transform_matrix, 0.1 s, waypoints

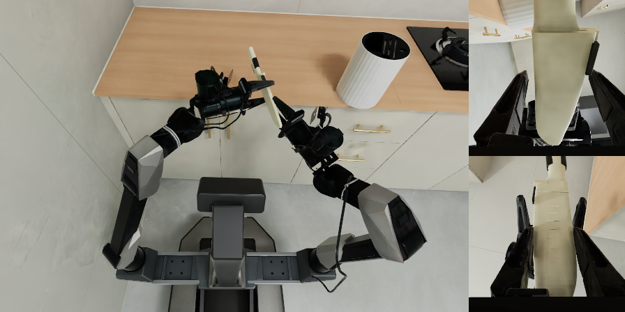R 325 -122 337, 79 58 22, 21 8 -97, 44. L 364 -106 349, 33 -94 0, -15 -5 99, 65. Camera -165 0 836, 54 -2 -84, 0 -100 3
right matrix: 0.579 0.211 0.787 0.325 -0.813 0.079 0.577 -0.122 0.060 -0.974 0.217 0.337; gripper: 0.044
left matrix: 0.932 -0.146 0.333 0.364 0.329 -0.049 -0.943 -0.106 0.154 0.988 0.002 0.349; gripper: 0.065

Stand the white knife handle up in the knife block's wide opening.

right matrix: 0.580 0.209 0.787 0.324 -0.812 0.080 0.578 -0.123 0.058 -0.975 0.216 0.337; gripper: 0.000
left matrix: 0.931 -0.145 0.334 0.366 0.330 -0.049 -0.943 -0.105 0.153 0.988 0.003 0.348; gripper: 0.023
